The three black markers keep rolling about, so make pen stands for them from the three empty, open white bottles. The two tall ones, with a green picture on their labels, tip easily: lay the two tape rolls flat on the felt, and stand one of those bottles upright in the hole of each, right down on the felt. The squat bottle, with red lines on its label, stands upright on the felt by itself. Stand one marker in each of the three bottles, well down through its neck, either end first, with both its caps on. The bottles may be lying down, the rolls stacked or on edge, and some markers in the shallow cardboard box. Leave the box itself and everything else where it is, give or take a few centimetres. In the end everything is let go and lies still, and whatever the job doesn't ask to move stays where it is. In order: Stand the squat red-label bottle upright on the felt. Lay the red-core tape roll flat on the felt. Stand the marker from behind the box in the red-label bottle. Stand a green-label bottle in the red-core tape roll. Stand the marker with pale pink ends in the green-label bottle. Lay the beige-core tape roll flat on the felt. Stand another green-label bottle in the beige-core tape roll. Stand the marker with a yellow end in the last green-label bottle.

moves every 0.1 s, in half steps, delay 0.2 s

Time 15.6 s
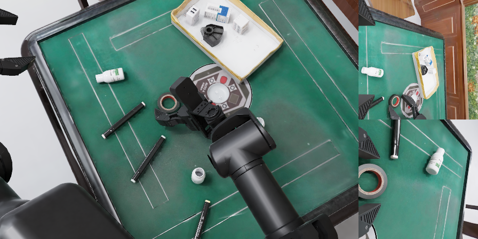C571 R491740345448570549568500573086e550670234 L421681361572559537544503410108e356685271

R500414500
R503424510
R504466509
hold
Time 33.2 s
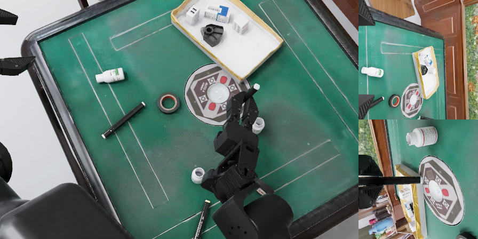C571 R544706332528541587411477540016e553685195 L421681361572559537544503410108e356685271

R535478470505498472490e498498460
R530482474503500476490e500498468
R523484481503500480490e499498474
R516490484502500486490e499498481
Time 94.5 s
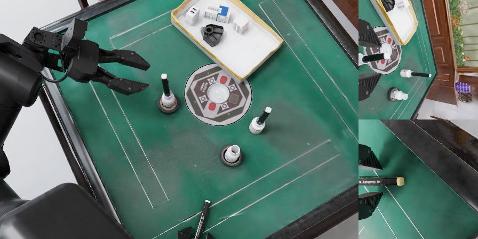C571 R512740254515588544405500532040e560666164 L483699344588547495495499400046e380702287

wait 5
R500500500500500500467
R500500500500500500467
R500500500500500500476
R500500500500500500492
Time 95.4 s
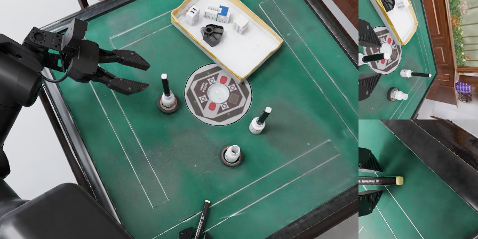C571 R512740254514589544405500532024e560666165 L483699344588547495495499400046e380702287

R500500500500500500493
R500500500500500500493
hold
R500454500
R500410500
R504428509
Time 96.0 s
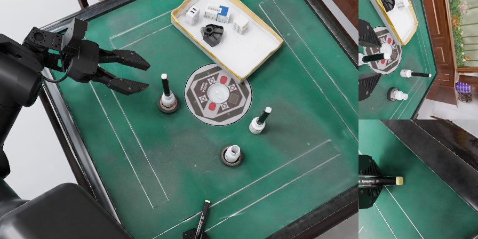C571 R511738253514589542405500532016e561665165 L483699344588547495495499400046e380702287

R507472510
R504496502
R503496500
hold
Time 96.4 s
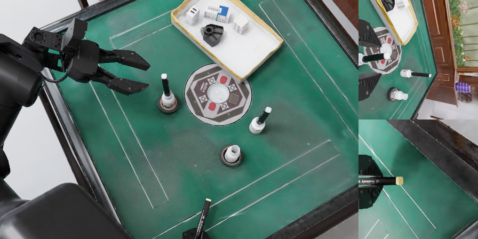C571 R511729254514589544405499532016e562663166 L483699344588547495495499400046e380702287

hold
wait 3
R499498506500502503490e500502503
R498494521503510508490e499510508
R498484546506520515490e496520515
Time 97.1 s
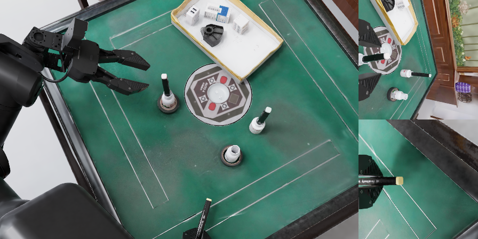C571 R511729254514589544405499532016e562664166 L483699344588547495495499400046e380702287

R495476565507528524490e493530522
R498466584510536532490e490538527
R502456596513544540490e485544530
R509446606512552548490e478550535
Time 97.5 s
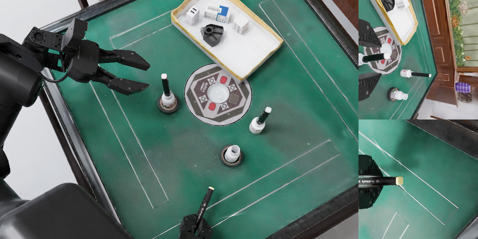C571 R511725263509589545412485546016e561668169 L483699344588547495495499400046e380702287

R517440608509558555490e473556538
R529434607508562560490e467558540
R541434599506564567490e461558538
R550436587503566574490e457556536
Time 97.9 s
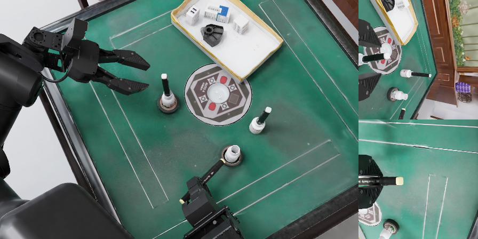C571 R513714284496586550446455572016e557677176 L483699344588547495495499400046e380702287

R558444574501564578490e453554534
R560454558498560580490e449550531
R562464542495558582490e448548530
R556472527492552582490e446542528
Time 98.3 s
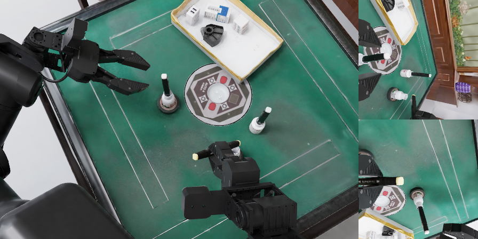C571 R522702300475578557511443582015e549688184 L483699344588547495495499400046e380702287

R548482515492544579490e449538524
R542490507492538572490e452532519
R534498500492532565490e457526516
R522500497494524553490e463520514
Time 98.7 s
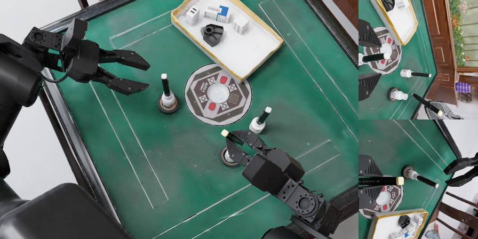C571 R531696305455562565563470571015e539696189 L483699344588547495495499400046e380702287

R517502496496516540490e471514508
R510502497497510524490e482508506
R504502499497504510490e492504503
hold
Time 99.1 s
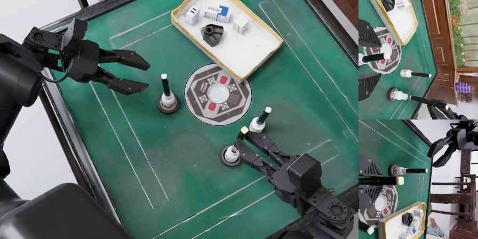C571 R536696304447547570579498561016e532700191 L483699344588547495495499400046e380702287

hold
hold
hold
hold
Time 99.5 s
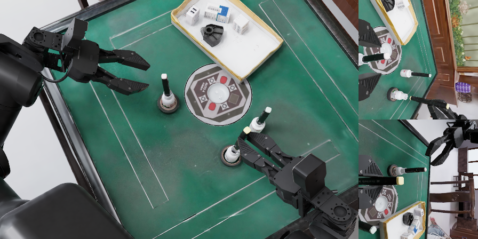C571 R536696304446547570579500561016e532700192 L483699344588547495495499400046e380702287

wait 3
R500514500
R500528500
R500532500
R499528498
R499530498e498500480
R502534499e498500477
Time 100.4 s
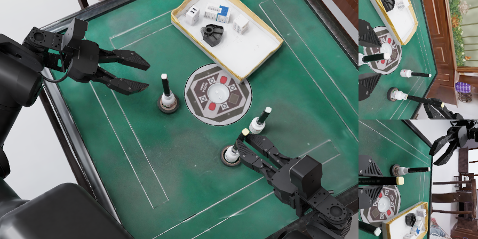C571 R535701304446547570579500561016e530701190 L483699344588547495495499400046e380702287

R500540497
R499538498
R498534497
R499520498
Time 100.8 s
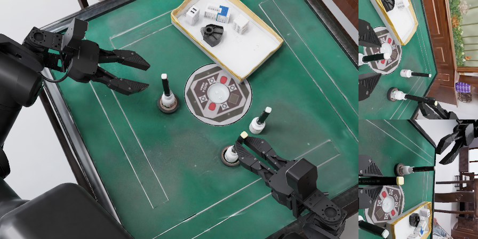C571 R536708304447547570579499561016e529701188 L483699344588547495495499400046e380702287

R499516498
R500516500
R500518500
R500516500
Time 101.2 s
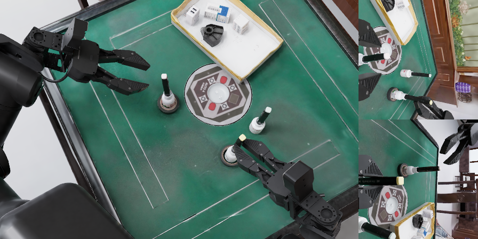C571 R536711304446547570579500561016e528701186 L483699344588547495495499400046e380702287

R500516500
R500518500e504498488
R500512500e506496488
R499506498
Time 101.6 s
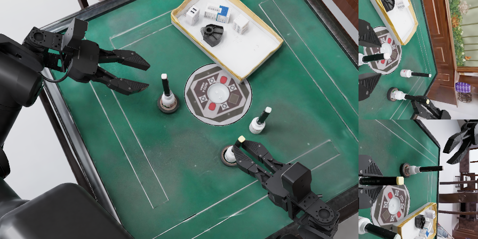C571 R536714305447547570579500561016e527701186 L483699344588547495495499400046e380702287

hold
hold
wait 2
R499500498502500499531
R499500498500500500531
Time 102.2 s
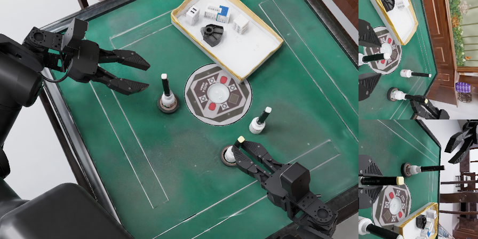C571 R536715304446547570579500561016e528701185 L483699344588547495495499400046e380702287

R500500500500500500526
R503498500500500500511
R509468489
R517440476
